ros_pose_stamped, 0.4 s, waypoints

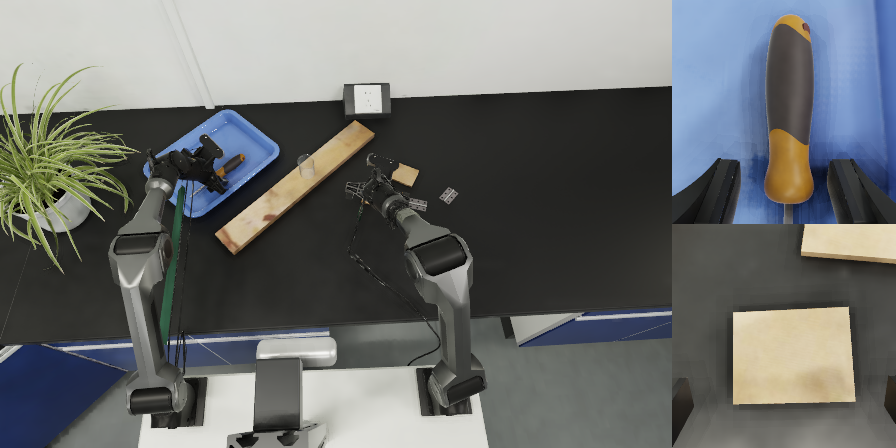R 488 -183 45, 49 -11 -87, -30 -95 -5, 92. L 593 266 27, 49 -23 -84, -70 -68 -22, 46. Camera -83 -50 968, 47 -2 -88, -4 -100 0
right_pose: {position: {x: 0.4884, y: -0.1827, z: 0.0446}, orientation: {x: 0.954, y: -0.154, z: 0.258, w: 0.017}}
right_gripper: {position: 0.0922}
left_pose: {position: {x: 0.5930, y: 0.2656, z: 0.0272}, orientation: {x: 0.871, y: -0.403, z: 0.281, w: 0.001}}
left_gripper: {position: 0.0458}

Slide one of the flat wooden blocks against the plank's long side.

right_pose: {position: {x: 0.5038, y: -0.1874, z: 0.0141}, orientation: {x: 0.956, y: -0.145, z: 0.254, w: 0.019}}
right_gripper: {position: 0.0933}
left_pose: {position: {x: 0.5823, y: 0.2640, z: 0.0636}, orientation: {x: 0.871, y: -0.406, z: 0.277, w: 0.002}}
left_gripper: {position: 0.0463}
